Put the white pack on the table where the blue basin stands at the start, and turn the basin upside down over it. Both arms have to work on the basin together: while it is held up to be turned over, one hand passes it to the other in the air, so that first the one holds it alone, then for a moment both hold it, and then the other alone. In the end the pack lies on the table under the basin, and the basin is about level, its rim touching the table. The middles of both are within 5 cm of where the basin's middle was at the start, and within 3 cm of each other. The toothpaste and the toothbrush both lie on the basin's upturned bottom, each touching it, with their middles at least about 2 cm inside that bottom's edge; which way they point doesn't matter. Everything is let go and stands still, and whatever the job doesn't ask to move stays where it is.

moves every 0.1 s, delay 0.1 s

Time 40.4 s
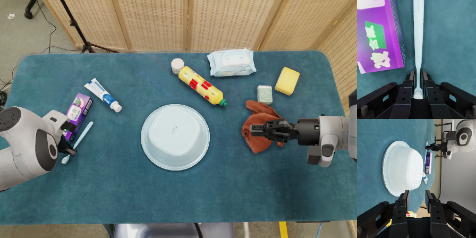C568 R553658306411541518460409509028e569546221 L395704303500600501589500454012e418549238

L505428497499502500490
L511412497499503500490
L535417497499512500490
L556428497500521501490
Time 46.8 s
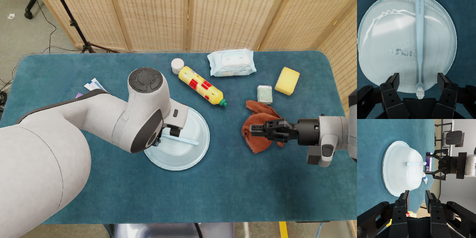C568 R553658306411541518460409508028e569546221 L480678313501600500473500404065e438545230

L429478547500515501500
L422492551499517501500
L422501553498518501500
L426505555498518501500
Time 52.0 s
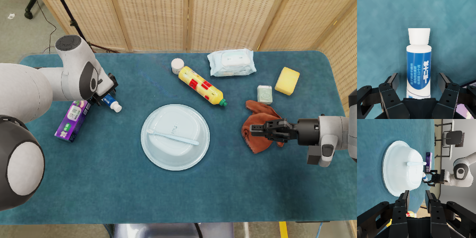C568 R553658306411541518460409508028e569546221 L423704357500600500431500427066e423570264

hold
hold
hold
L500500500500500500460
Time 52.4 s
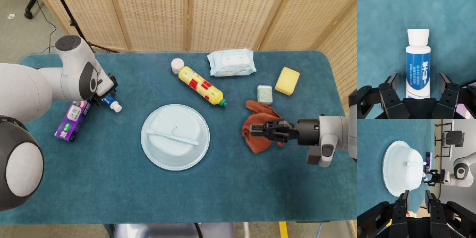C568 R553658306411541518460409508028e569546221 L423704357500600500431500427066e423570264

L500501500500500500460
L500501501500500500460
L500500501500500500460
L500500501500500500460
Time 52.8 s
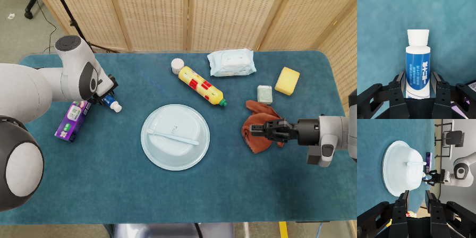C568 R553658306411541518460409508028e569546221 L423704357500600500431500427038e423570263

L500501500500500500462
L500501501500500500463
L500501501500500500463
hold
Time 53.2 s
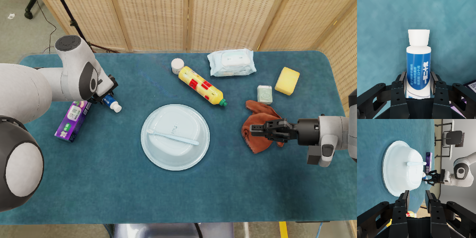C568 R553658306411541518460409508028e569546221 L423704357500600500431500427037e423570263

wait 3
L500488501
L500475501
L500448500
L500424499
L517414488499496500490
L534414478498493500490
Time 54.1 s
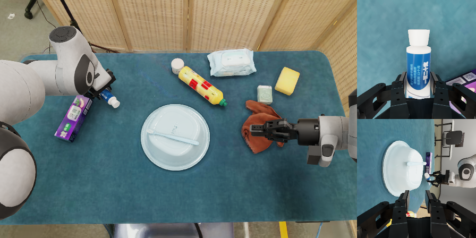C568 R553658306411541518460409508028e569546221 L423693359500600501431501427037e424565259

L558435464498488500490
L575457453498485500490
L585478447498483500490
L586491445497482500490
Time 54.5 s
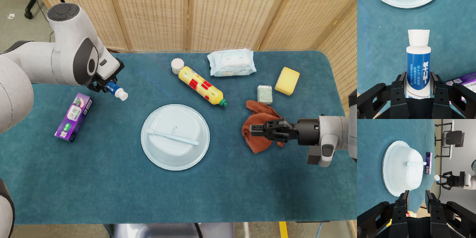C568 R553658306411541518460409508028e569546221 L439674353501600502438502421037e428555248

L583496447498482501490
L580496450499481501490
L578495453500481501490
L578494455501481501490
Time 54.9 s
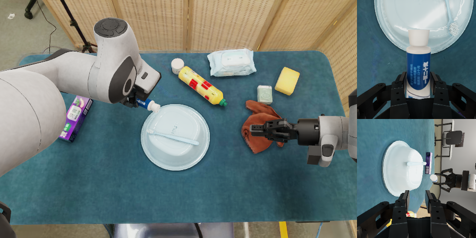C568 R553658306411541518460409508028e569546221 L466673338501600499452499412037e436550241

L576495458501481501490
L574497459501481501490
L556509469501485501490
L540521477501488500490
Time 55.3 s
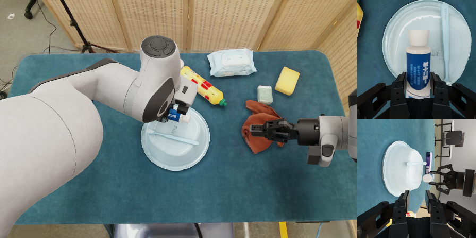C568 R553658306411541518460409508028e569546221 L493674324500600499468499405037e442549237

L519528489501492500490
L506532497501494500490
L500524502500495501490
L499514504500496501490
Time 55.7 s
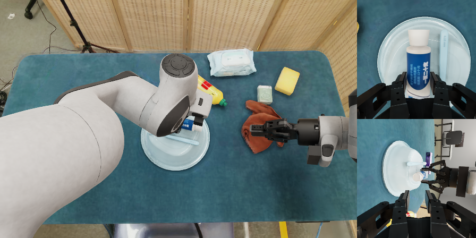C568 R553658306411541518460409508028e569546221 L498681320501600499473499404037e445550238

L500505505501497501490
L501500505
L501499505
L501499504
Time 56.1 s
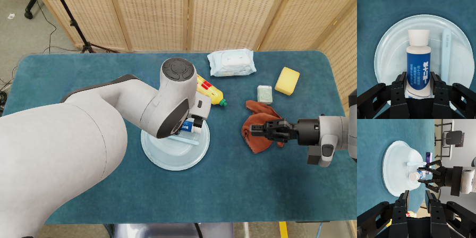C568 R553658306411541518460409508028e569546221 L497683320500600499473499404037e445551239

L501499504
L502499503
L502499502
L502500501
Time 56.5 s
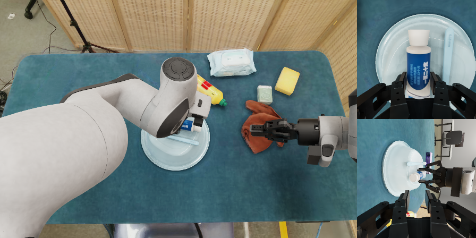C568 R553658306411541518460409508028e569546221 L497682321500600500475500403037e446551239

hold
hold
hold
hold
L500501500499500500518
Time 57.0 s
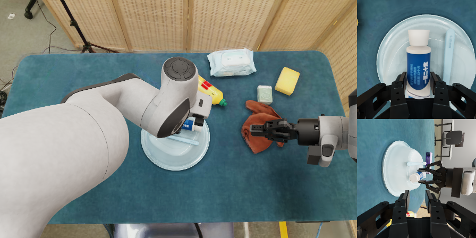C568 R553658306411541518460409508028e569546221 L498682321500600500475500403037e446552239

L500501500499500500518
L500500500499500500518
L499500500499500500511
L499488499
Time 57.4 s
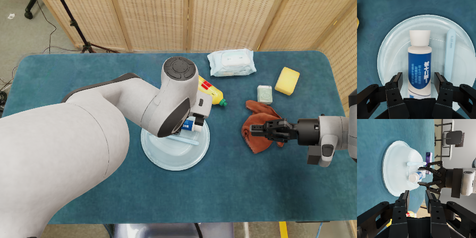C568 R553658306411541518460409508028e569546221 L498682321500600501475501403054e446552239

L499476498
L490452494
L482431489
L459428477
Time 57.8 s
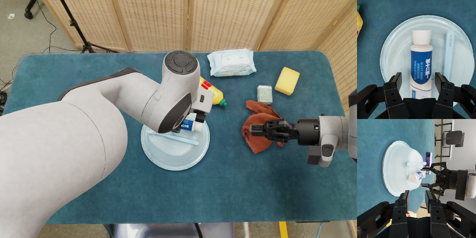C568 R553658306411541518460409508028e569546221 L497675322498600500476500403055e444549235

L438433467
L421447456
L411459448
L410466444
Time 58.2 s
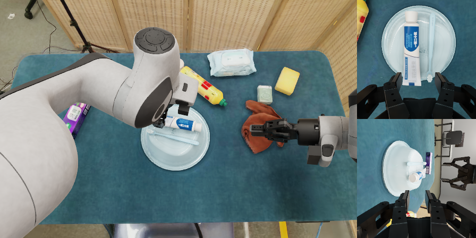C568 R553658306411541518460409508028e569546221 L479656317498600500477499403055e436542219

L412468443
L415468442500502497500
L417468443501502497500
L423471446501502497500
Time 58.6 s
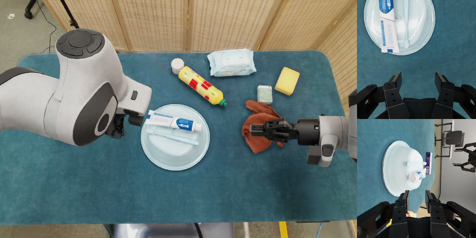C568 R553658306411541518460409508028e569546221 L453646306498600499477498403055e427539200

L429474449501502498500
L444481457502503498500
L458487465502503499500
L477495474501503499500
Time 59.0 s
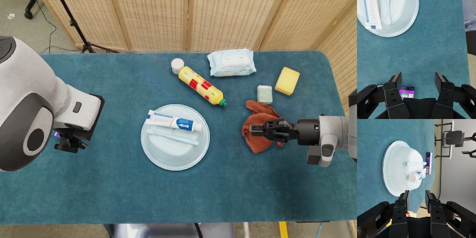C568 R553658306411541518460409508028e569546221 L433638296500600500478500403055e422540183

L489501481500503500500
L496504486500503500500
L498506489500503500500
L498506490
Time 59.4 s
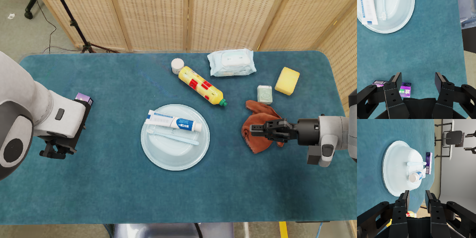C568 R553658306411541518460409508028e569546221 L431637294500600500478500403055e421541178

L498505490
L498504491
L498502494
L499500497
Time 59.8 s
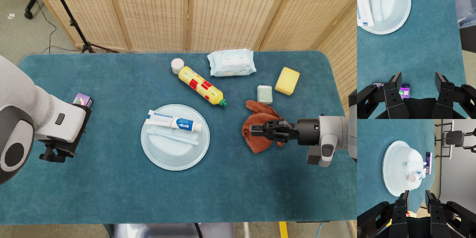C568 R553658306411541518460409508028e569546221 L431638291500600499475499403055e421541177

hold
L501499502
L501500503
L501501503
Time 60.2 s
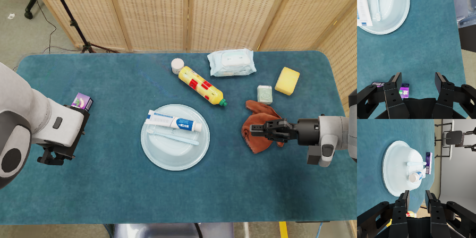C568 R553658306411541518460409508028e569546221 L431638291500600500475500403055e421542175

L501501503
L501501502
L501501502
L501502501
L500502501
L500501501
hold
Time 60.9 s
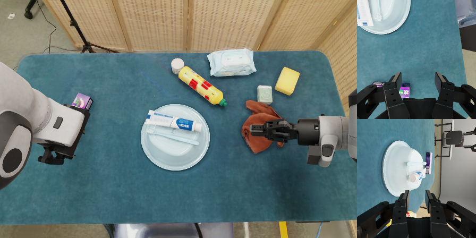C568 R553658306411541518460409508028e569546221 L431638291500600501475500403055e421542176

hold
hold
hold
hold
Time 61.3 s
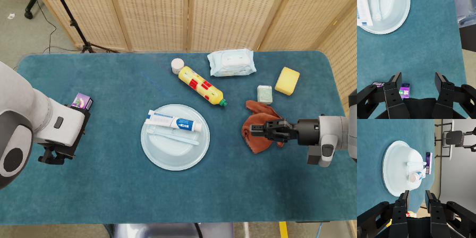C568 R553658306411541518460409508028e569546221 L431638291500600500475500403055e421541176

hold
hold
hold
hold
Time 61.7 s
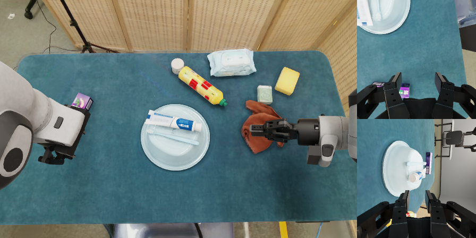C568 R553658306411541518460409508028e569546221 L431638291500600500475500403055e421541176

hold
hold
hold
hold
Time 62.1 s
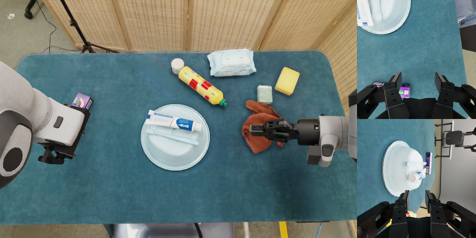C568 R553658306411541518460409508028e569546221 L431638291500600501475501403055e421541176

done
